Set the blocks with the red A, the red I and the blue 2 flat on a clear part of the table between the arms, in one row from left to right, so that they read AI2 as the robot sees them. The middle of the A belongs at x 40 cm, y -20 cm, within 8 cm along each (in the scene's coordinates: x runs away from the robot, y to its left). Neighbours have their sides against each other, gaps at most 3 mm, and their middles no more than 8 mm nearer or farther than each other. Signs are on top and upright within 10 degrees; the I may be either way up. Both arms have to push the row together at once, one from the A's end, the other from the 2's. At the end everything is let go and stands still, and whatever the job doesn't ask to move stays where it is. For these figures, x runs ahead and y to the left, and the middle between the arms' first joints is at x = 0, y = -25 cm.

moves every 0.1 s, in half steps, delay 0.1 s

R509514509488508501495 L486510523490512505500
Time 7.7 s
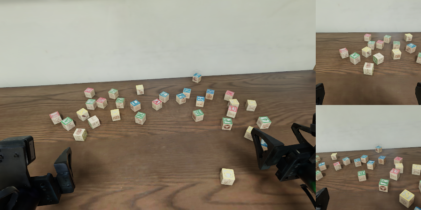C540 R562575318480507598598507519094 L441580307487518598599502512094

R516528519474516502495 L474518546479522508500
R524530524470522503494 L473538564467534511492
R526508524475524506500 L490528569469546511492
R524484520487524507500 L499502564483544513500
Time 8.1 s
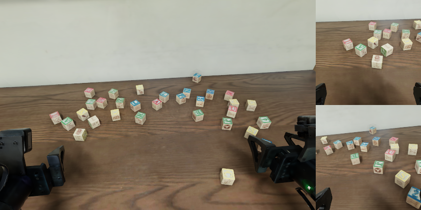C540 R564585320486526596599508512088 L434587314490532594599504509088

R524482522487524507495 L493494566489542513495
R524486524485524507495 L482494571489540515495
R522486524487522507500 L478492566491536515500
R522488526487522507495 L474494568491536515495
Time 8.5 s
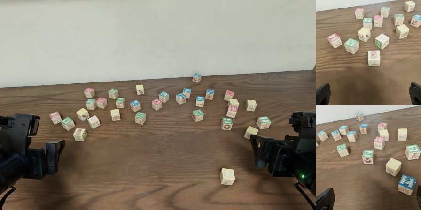C540 R567589322495540592599510501082 L430591324505545589599506491082

R524490528485524507495 L470496570489536517495
R522488528487524507500 L470496566491532515500
R524490528486524505495 L468498568491534517500
R528494528484526505495 L464502571489534515500
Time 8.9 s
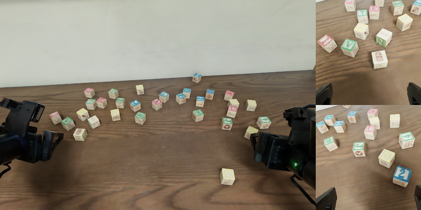C540 R569593325502552586599511491077 L426595334517556581597507475077

R526492528486524505500 L462500567493530515500
R528494528486526505495 L462500569495532516491
R530498531484526505495 L460504571491532515491
R528492530488524505500 L460504569493530515500
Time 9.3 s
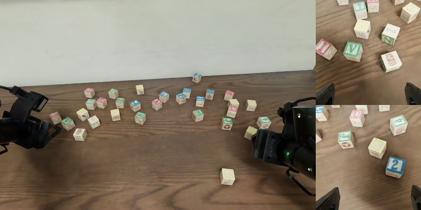C540 R571598327509565575598509481070 L420598344525567570592507461070

R527494532488526503495 L458506571493530515500
R527496532486526503495 L456510573489532515500
R525494532486524503500 L458510571491530515500
R527494532488526503500 L458514569493530517492
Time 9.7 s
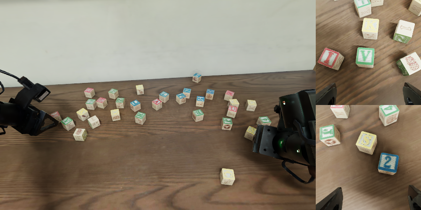C540 R574602329515575564595506470065 L414601354532575558585504448068

R525494534490524503500 L460514565493528515492
R525496532490522501500 L463514561493526515500
R522492528492520499500 L470514550495522514500
R520490528494518500491 L476512544495520514495
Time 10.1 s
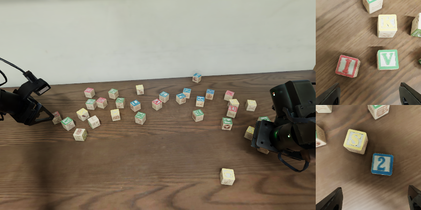C540 R576605332519583553592503462065 L408604362535581547578502438061

R520488528496518500491 L483510539495518512495
R520488526498516500500 L487512535497516510500
R518488524498514500500 L490512529497514508500
R518488524500514498500 L490512525498514506500
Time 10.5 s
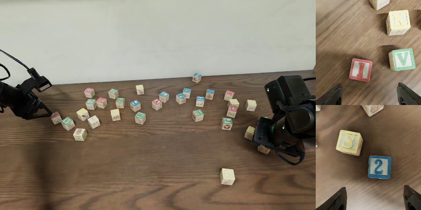C540 R578607333521586546590501457057 L405605367535584541573502432056

R516488523500512498500 L492512525498514506500
R516488521498512498500 L492514525498512506500
R518488522498512498500 L494514524498512506500
R516486521502512498500 L496512520498510504500
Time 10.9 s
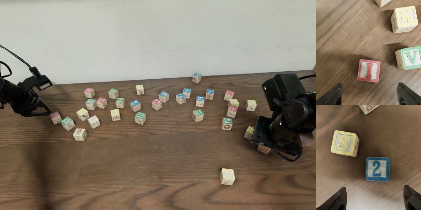C540 R578608334522588541589499454057 L403605369535586537570502429056

R514484519504510498500 L499510514500508502500
R513482517506508497500 L501508510502506502500
R513482517506506497500 L503508508
R513482517506506497500 L505508506
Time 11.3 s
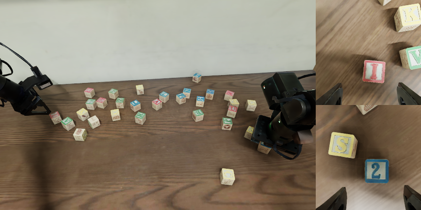C540 R579609334522589540588499453057 L402606371535587535568502427056

R513482517506506497500 L505508506
R511484515504506498500 L505508506
R507490509 L504506504
R504498502
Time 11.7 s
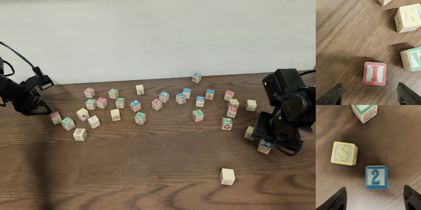C540 R580607336524588542587499451057 L403607371535587535567502426056

hold
hold
hold
hold
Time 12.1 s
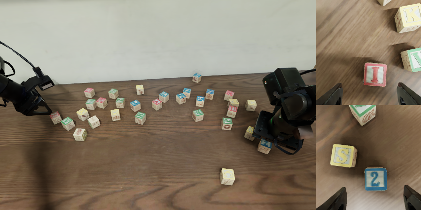C540 R580606336525588542587499450057 L403607371535587535567503426056

hold
R507516509500500500494 L516510505500502500500
R515530517500500500494 L529522510500506500500
R513548517 L532542507498508498500
R505560506 L526560500496506498500
R499562494496496500500 L511562493
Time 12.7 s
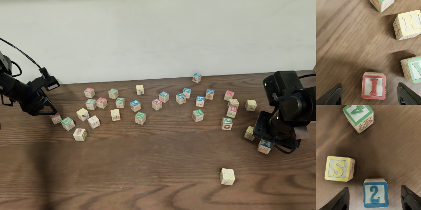C540 R583610341526586543585501448051 L406609374535587535564504424056

R498564478492496499500 L505560488494502496500
R498546476492496499500 L503542488494500496500
R498528478494496500500 L503526490
R498518482494496500500 L503516492
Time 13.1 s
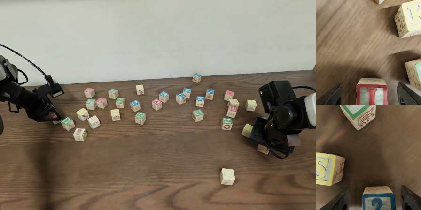C540 R583617341526587543585500448051 L407616374536587533564503423056

R498516482496496500500 L503512492
R497516484496496500500 L501512492
R498516482494496500500 L503512492
R497512486496496500500 L500508494
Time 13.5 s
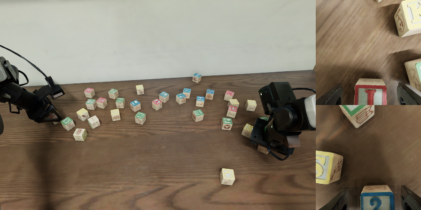C540 R583618340526587542585500448051 L407617373537587533564502423056

R497508492 L500502496
R496506496498496500464 L500498498502500500460
R496500500500498502464 L500498500502500500460
R496500502500498502483 L502494500502500500480
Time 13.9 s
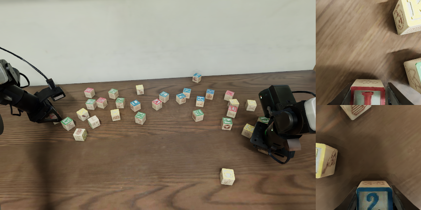C540 R583619339526587541586499449031 L408619373537587532564501423032

R496500502500498502486 L500492500502500500486
R496500502500498502486 L500492500500500500486
R496500502500498502486 L500492500500500500486
R496484520506500502490 L495476512506500502490
R497468538512500503490 L488462523511500507490
R497456538512500501490 L488434523512500505490
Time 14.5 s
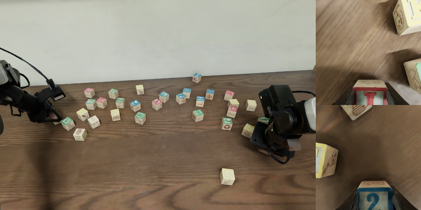C540 R583619339526587541586499449030 L408619373537587533564502423029

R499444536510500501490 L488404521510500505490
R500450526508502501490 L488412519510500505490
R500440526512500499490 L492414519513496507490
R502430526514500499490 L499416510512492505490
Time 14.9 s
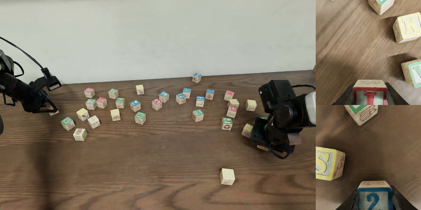C540 R582616341525588541586499450030 L407609375536586535564504423029

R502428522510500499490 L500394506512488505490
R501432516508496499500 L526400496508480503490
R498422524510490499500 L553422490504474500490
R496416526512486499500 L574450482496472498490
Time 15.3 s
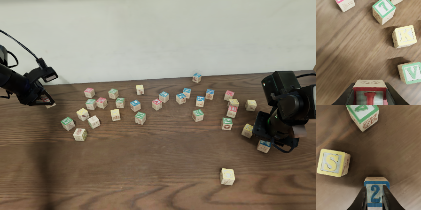C540 R582611340524588541587499451016 L407600374534586539566507426029

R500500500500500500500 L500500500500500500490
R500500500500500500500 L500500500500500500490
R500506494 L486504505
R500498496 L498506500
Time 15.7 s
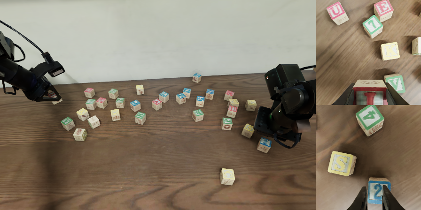C540 R582607341523588543589499454016 L415596373534585541569507428029

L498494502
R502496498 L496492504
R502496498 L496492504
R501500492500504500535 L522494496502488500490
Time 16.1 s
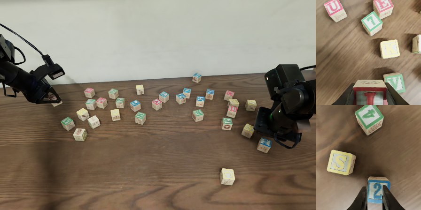C540 R582607341523588542589499454016 L415597373534585540569506428029

R501504490502508500535 L547498490500476500490
R501510486502508500516 L574496476496470498490
R503514486502510498500 L584488477496468498490
R505512490504510498500 L574488476494468498490
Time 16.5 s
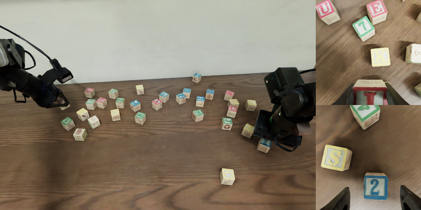C540 R582609339523589540588499453050 L423599371531584544574507434029

R506514497504510496500 L566496473492464497490
R506518499504510496500 L564502475494464500490
R506522500502510496500 L566504473494464500490
R506528499498508496500 L568502476494464500490
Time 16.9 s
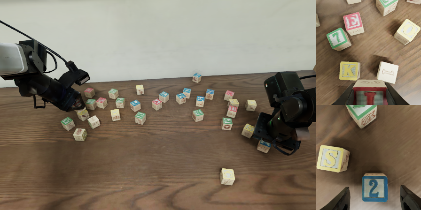C540 R582611339523588542586501450050 L437600367527585546582505443029

R506530499498506496500 L566502475494462500490
R506528499500506494500 L562502477494462501490
R506526499500504494500 L562502477496462502490
R506526497499504494500 L562500481498462502490
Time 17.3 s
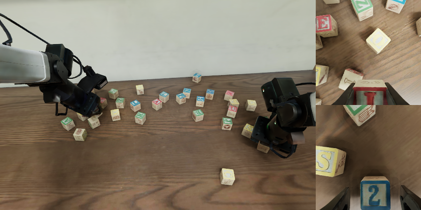C540 R582615340524588541586501448050 L451602363522586547588503453029

R506522499498504496500 L558500481498462502490
R506516497498504496500 L558502481498460502490
R504510496 L560502481500460502490
R504506496 L558500483500460502490
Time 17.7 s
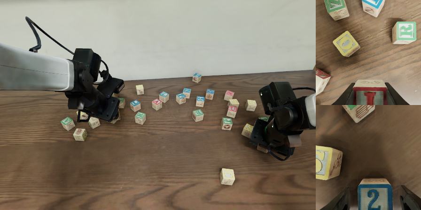C540 R582618340524588541586501448050 L465604358517587547593501464029

R504506498 L558500483500458502490
R504506498 L557498485502458502490
R504504496 L555498485504458502490
R504504496 L553500484504458502490
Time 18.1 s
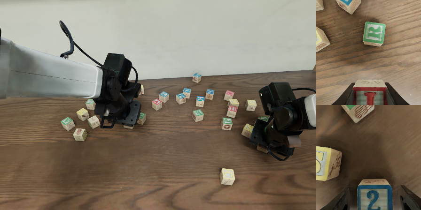C540 R583618340525588540585500448050 L479605354512588547597500476029

L545502488502460502490
L535506491502464504490
L526506498502466504490
L513504507504474504490
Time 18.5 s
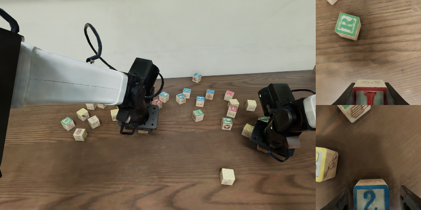C540 R583619339526588540585499447050 L489606350506588547599499488029

L511502511504476504490
L511500511504476504490
L513502511503478506490
L513502511503480506490
